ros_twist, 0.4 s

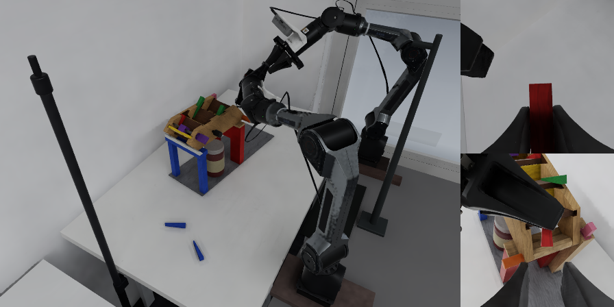R 336 -107 347, 57 58 -58, 80 -56 23, 21. L 380 -55 333, 51 -86 -4, 45 31 -84, 13. Camera -27 787 775, 38 -68 -63, -87 -49 0

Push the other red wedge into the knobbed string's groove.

right_twist: {linear: {x: 0.002, y: 0.000, z: 0.000}, angular: {x: 0.00, y: 0.00, z: 0.00}}
right_gripper: {position: 0.021}
left_twist: {linear: {x: 0.000, y: 0.000, z: 0.000}, angular: {x: 0.00, y: 0.00, z: 0.00}}
left_gripper: {position: 0.000}
